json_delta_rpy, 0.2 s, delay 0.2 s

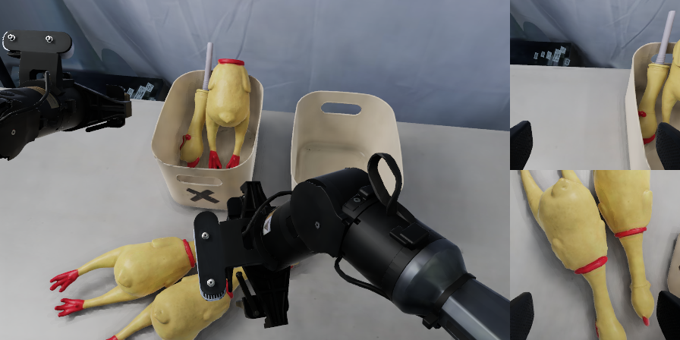R 286 31 172, 13 41 -90, 92 29 27, 92. L 481 277 251, 80 1 -59, 2 -100 1, 88. Camera 71 -16 651, 61 8 -79, 12 -99 0

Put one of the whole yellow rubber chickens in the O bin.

{"right": {"position": {"x": -2.0, "y": 9.5, "z": -4.6}, "rotation": {"roll": -1.1, "pitch": -0.2, "yaw": 3.0}}, "left": {"position": {"x": -11.3, "y": 13.9, "z": 5.2}, "rotation": {"roll": 0.1, "pitch": 0.4, "yaw": 0.0}, "grip": 0.90}}
